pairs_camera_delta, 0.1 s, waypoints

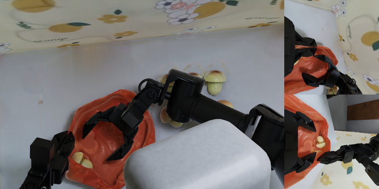R -142 165 1038, -68 69 26, -73 -68 -8, 89. L -212 115 1019, 18 -52 83, 97 24 -6, 1. Camera 1105, 0 -23 -97

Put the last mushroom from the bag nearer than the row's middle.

R: position x=-14 y=+17 z=+10 rotation rx=+0.1 ry=+0.0 rz=-0.1 grip=+1 | L: position x=+0 y=+0 z=+0 rotation rx=-0.1 ry=+0.0 rz=-0.1 grip=-1
